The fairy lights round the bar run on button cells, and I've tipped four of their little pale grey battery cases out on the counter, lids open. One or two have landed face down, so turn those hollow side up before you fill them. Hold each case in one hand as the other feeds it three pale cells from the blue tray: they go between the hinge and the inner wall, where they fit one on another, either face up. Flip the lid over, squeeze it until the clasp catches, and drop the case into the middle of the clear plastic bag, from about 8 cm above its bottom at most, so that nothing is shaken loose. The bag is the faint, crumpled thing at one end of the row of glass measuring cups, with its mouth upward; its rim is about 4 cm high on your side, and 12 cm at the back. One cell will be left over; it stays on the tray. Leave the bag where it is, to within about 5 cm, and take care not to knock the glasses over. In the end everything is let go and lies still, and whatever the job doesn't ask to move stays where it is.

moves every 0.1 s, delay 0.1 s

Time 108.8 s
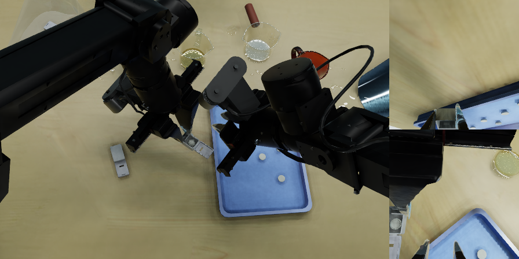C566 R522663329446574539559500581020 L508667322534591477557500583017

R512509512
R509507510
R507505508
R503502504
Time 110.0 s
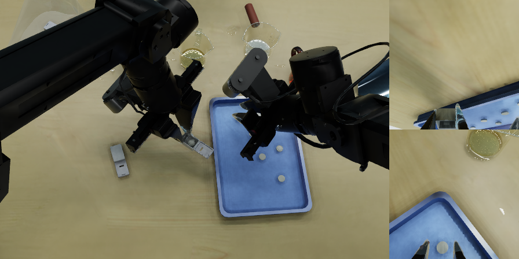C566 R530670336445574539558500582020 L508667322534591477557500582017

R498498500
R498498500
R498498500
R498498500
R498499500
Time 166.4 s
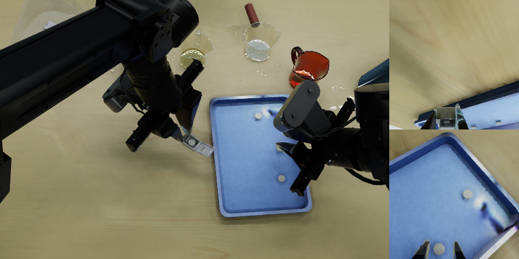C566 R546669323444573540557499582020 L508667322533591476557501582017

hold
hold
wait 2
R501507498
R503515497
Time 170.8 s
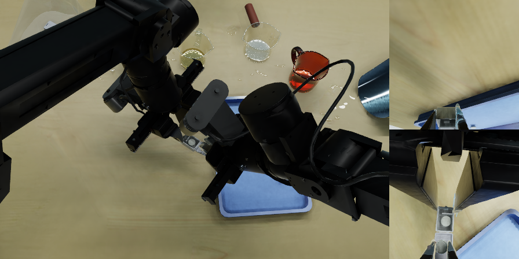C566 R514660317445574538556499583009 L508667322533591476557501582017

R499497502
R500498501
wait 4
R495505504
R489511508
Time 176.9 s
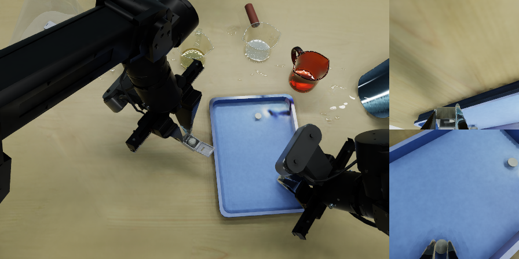C566 R547674309443572539557500582010 L508667322533591476557501582017

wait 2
R504486499
R506471497
R503455497
R499449497
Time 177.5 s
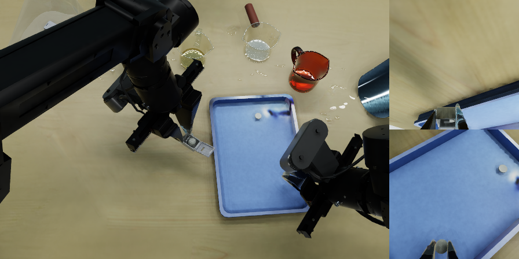C566 R548665309444572540557499582010 L508667322533591476557501582017

R484467501
R472488506
R468500510
R467496516501503500500
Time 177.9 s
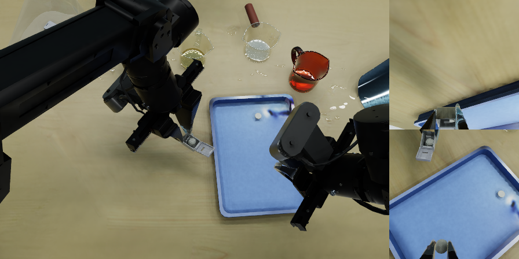C566 R541658308444574536555501584010 L508667322533591476557501582017

R464495518503503501500
R465496518502502502500
R478496513502502502500
R481495512502502502500
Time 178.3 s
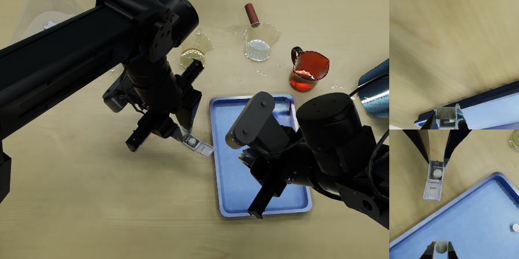C566 R528659312444575537555500583010 L508667322533591476557501582017

R481496511502502501500
R479496511502502501500
R483495510502502501500
R486495509502502502500
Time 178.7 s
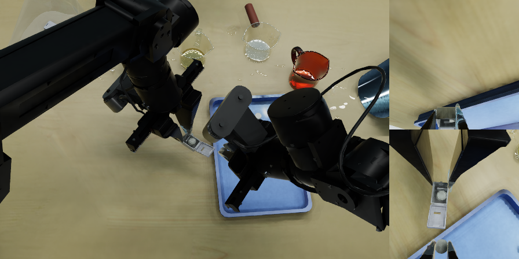C566 R521660315445575537556500583010 L508667322533591476557501582017

R488495508502502502500
R492495507
R494494506
R493495506
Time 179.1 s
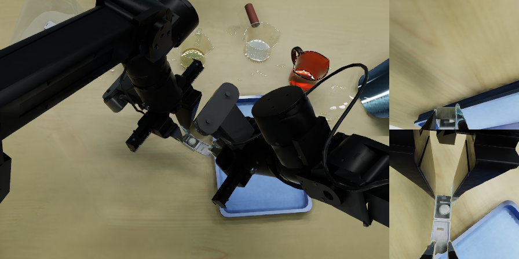C566 R518660316445574538556500583010 L508667322533591476557501582017

R491495507
R491495507
R492495506
R495495505
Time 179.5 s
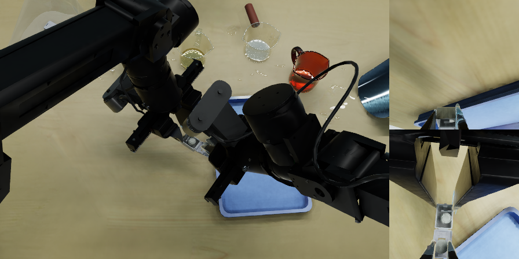C566 R515660316445574538556500583010 L508667322533591476557501582017

R498494505
R499494505
R499494504
R499495504
R499496503
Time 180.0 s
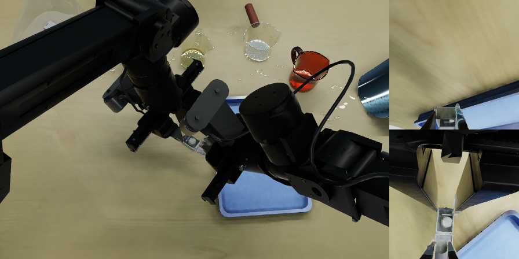C566 R514660317445574538556499583010 L508667322533591476557501582017

R499497502
R500498501
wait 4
R494505505
R489510509
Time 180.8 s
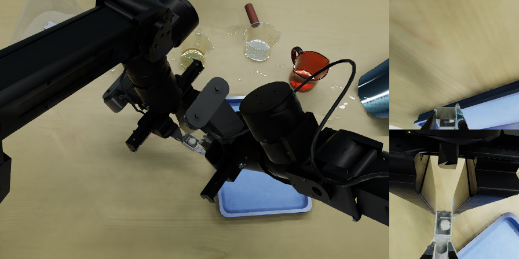C566 R514659318444573539557499582010 L508667322533591476557501582017

R491509507
R494509503
R495509503
R497508502
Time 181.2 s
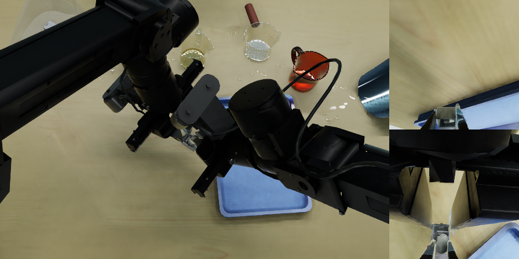C566 R511662320444573540557499582010 L508667322533591476557501582017

R499505500
R500503499
R500503498
R500503498499500499505
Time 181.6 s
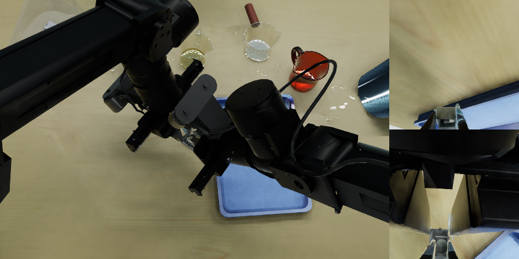C566 R510663321444573540557499582010 L508667322533591476557501582017

R501503498499500499505
R501502499
hold
hold
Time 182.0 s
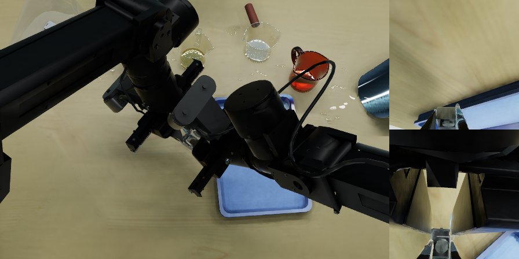C566 R510663320444573540557499582013 L508667322533591476557501582017

hold
R508493494
R516485489
R512486491
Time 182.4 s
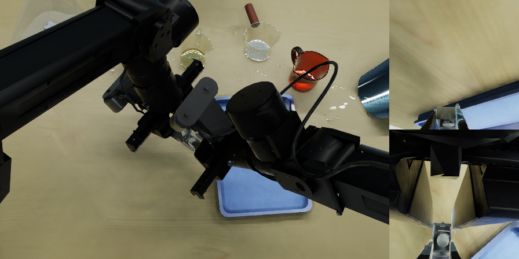C566 R512662319445574539557499582013 L508667322533591476557501582017

R505494496
R501501498
hold
hold
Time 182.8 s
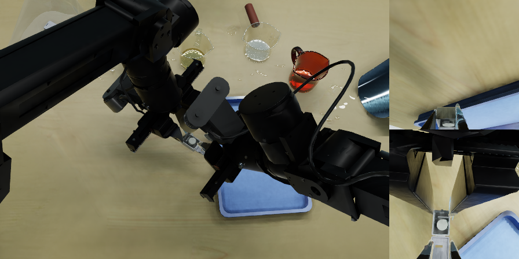C566 R515660318445574540558499581013 L508667322533591476557501582017

hold
R508500492503499504487
R517501485505499507487
R516511488507499510500
R509520494509499512500
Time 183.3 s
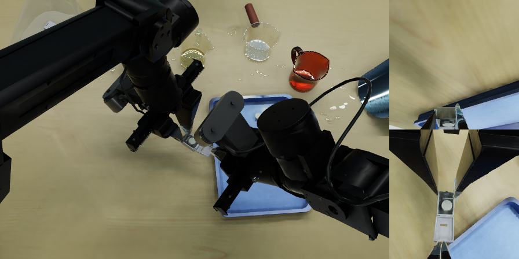C566 R520663313440569542557500582000 L508667322533591476557501582017

R497516502508499509500
R487505510506500507500
R487498512505500505500 L499506500
R493500507502500502500 L499511500
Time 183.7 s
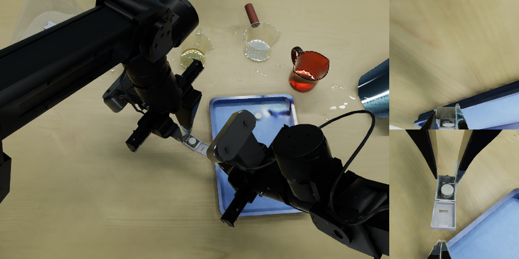C566 R519669314435562545557499582000 L508667322533591476557501582017

R495502505 L500516500
R494505505 L500518500
R492501506 L500518500
R490497508 L500517500
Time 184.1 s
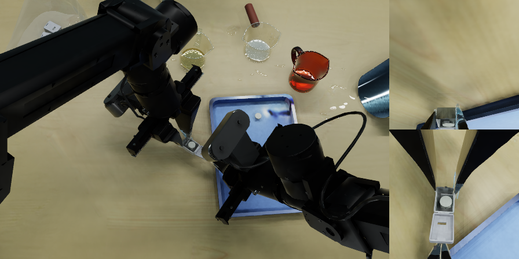C566 R518671315435562544556500583000 L508672322534591477557500582017

R488495511 L500512500
R486496512 L499509500
R485496513 L499506499
R486496513 L499505499
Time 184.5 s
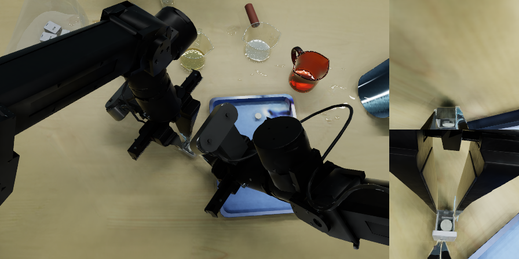C566 R513670318435562544556499583000 L508675322534591477557500582017

R491497509 L499504499
R493498507 L499504499
R493498507 L499504499
R495499506 L499503499
